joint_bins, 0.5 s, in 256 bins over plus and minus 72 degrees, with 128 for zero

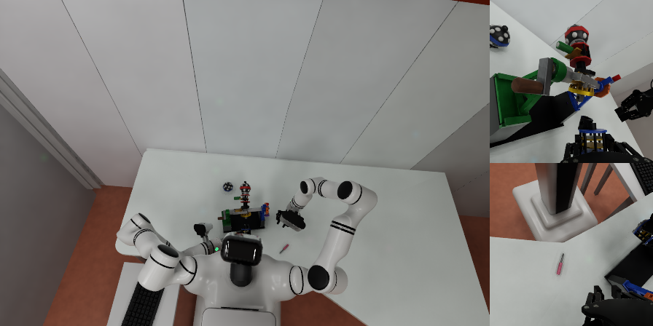R joints 96 61 -20 90 -29 38 228, 288 -158 159, -11 21 -97, 44 89 14, 21. L joints -36 -89 16 -103 -105 -54 -182, 236 4 131, 51 -75 -41, -24 -59 77, 41. Camera -161 6 1423, 51 2 -86, 8 -100 3

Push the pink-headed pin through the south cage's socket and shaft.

115 134 122 126 129 119 131 86 121 131 124 132 127 136 113 0
